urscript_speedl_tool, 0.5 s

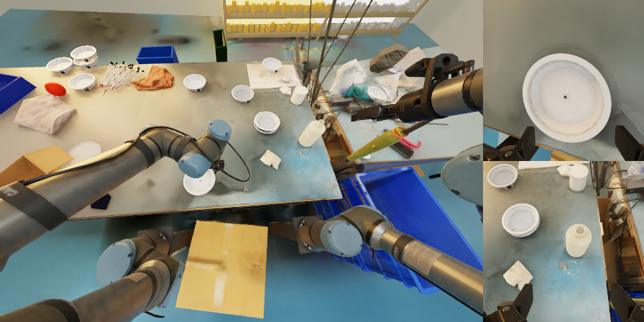R 435 337 316, -2 88 48, 100 -1 6, 87. L -144 640 216, -31 94 -13, 93 33 18, 88. Camera 757, 5 91 40, 100 -5 0

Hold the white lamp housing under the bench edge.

speedl(in_tool([0.000, 0.000, 0.000, 0.00, 0.00, 0.00]), a=5) # right
rq_move(0) # right
speedl(in_tool([0.007, 0.098, 0.049, 0.28, 0.09, -0.09]), a=5) # left
rq_move(0) # left
